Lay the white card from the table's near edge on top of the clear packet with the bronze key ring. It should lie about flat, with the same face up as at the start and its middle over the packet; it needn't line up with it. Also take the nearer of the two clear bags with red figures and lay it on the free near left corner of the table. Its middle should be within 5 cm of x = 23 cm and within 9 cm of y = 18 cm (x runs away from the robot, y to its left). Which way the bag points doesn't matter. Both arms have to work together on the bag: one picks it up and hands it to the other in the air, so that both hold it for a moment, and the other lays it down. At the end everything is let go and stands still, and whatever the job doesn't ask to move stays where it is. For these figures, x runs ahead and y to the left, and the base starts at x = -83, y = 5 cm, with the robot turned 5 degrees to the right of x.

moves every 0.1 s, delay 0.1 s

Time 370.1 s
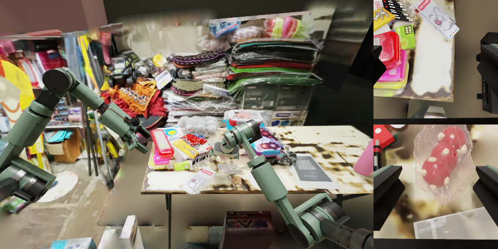C532 R546652418513577563598501479059e579623313 L466607382564577505508501400076e374595336 E500532

R500500500500500500491
R500499500500500500491
R500500500500500500491
R500500500500500500491
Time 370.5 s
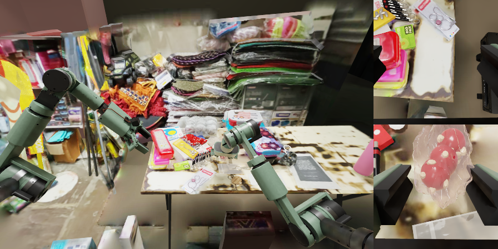C532 R546652418513577563598500479043e579623313 L466607382564577505508501400076e374595336 E500532

R500500500500500500491
R500500500500500500491
R500500500500500500491
R500500500500500500491
